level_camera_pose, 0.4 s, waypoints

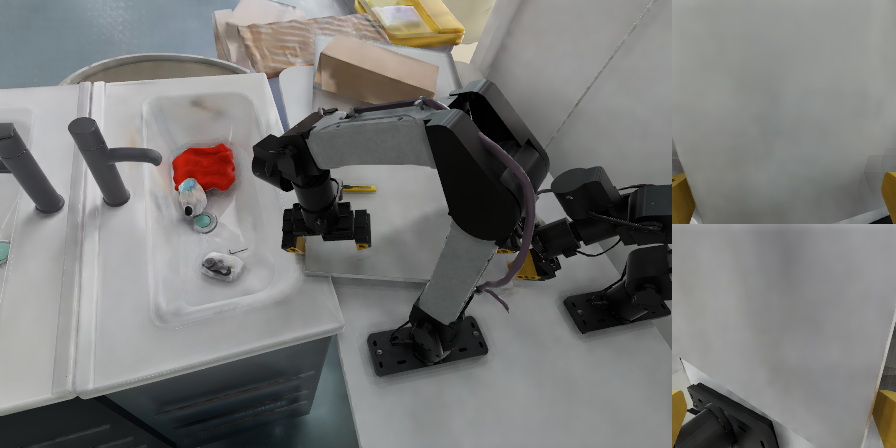R 370 609 381, -65 76 1, 76 65 -4, 94. L 56 607 389, 24 97 0, 97 -24 -2, 94. Camera 663, 9 81 58, 99 -11 0
R593652345435576501576565496094 L514652347524597500597476498094

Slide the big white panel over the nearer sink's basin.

R595652344436576499576564495094 L510649346522598499598478498094
